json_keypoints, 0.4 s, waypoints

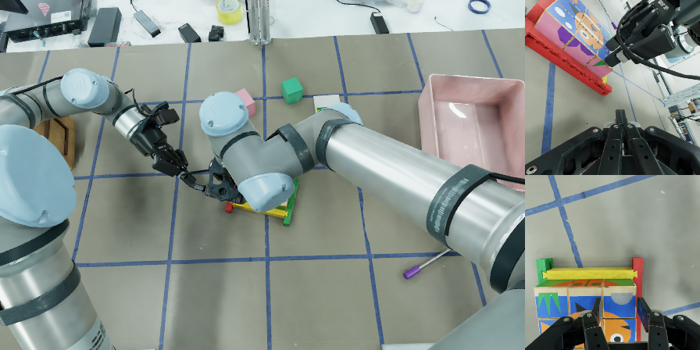R 477 50 71, 0 0 -100, 26 97 0, 50. L 500 182 71, -64 -68 -36, -62 17 77, 1. Camera 177 -20 801, 41 3 -91, -2 -100 -4
{"right": {"points": [477.2, 50.8, 191.0, 468.4, 16.6, 71.2, 486.6, 83.9, 70.9]}, "left": {"points": [576.6, 263.4, 114.8, 493.3, 183.9, 79.4, 506.0, 180.4, 63.5]}}

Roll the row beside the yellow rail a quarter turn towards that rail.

{"right": {"points": [466.5, 3.2, 337.1, 457.6, -31.3, 217.2, 476.0, 36.6, 217.0]}, "left": {"points": [576.6, 263.3, 114.7, 493.3, 183.9, 79.2, 505.9, 180.3, 63.5]}}
